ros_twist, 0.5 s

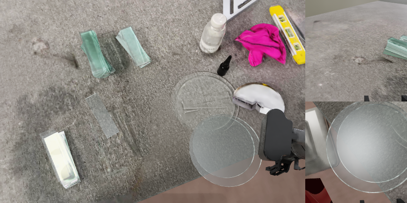R 250 -320 42, 1 0 -100, 96 -26 1, 61. L 335 413 133, 75 -31 -58, -39 -92 -1, 62. Camera 148 -2 705, 36 -1 -93, 0 -100 1

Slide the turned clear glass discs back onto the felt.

right_twist: {linear: {x: -0.003, y: 0.001, z: -0.055}, angular: {x: 0.00, y: 0.00, z: -0.04}}
right_gripper: {position: 0.061}
left_twist: {linear: {x: 0.000, y: 0.000, z: 0.000}, angular: {x: 0.00, y: 0.00, z: 0.00}}
left_gripper: {position: 0.062}
